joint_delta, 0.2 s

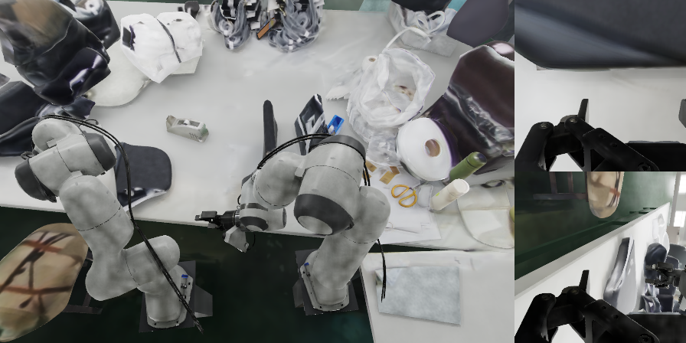R joints 50 5 10 -159 158 128 -86, 196 158 128, 17 91 -38, 8 38 92, 87. L joints 21 33 13 -107 -16 136 -63, 535 634 72, 1 -8 -100, -96 -26 2, 88. Camera -182 -46 1159, 49 -3 -87, -9 -100 -2

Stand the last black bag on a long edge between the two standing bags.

R500500500500500500500501 L502546490509486548504500
